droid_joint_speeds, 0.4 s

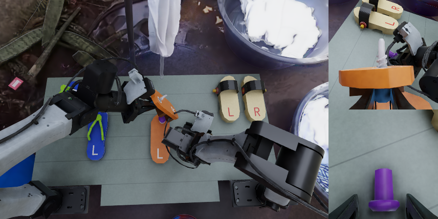R joints 60 113 42 -12 40 79, 235 -145 102, 60 -24 -76, -38 -93 0, 47. L joints -36 89 53 -8 35 17, 267 22 292, 13 -81 -57, -94 -28 18, 17. Camera 55 3 883, 31 -3 -95, -3 -100 2

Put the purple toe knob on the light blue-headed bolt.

[0.00, 0.00, 0.00, 0.00, 0.00, 0.00, 0.52, 0.00, 0.00, 0.00, 0.00, 0.00, 0.00, 1.00]
